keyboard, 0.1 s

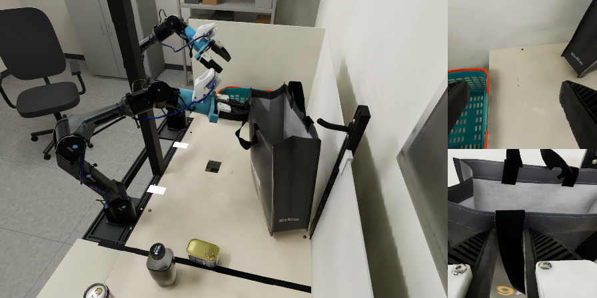R 58 435 654, 97 25 3, 6 -10 -99, 24. L -2 463 1042, 77 57 -29, -36 2 -93, 88. Camera 825, 0 67 75, 100 0 0

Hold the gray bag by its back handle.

R> a1 w11 q3 j1 x24 L> d6 r7 s6 k1 e2 l1 x1
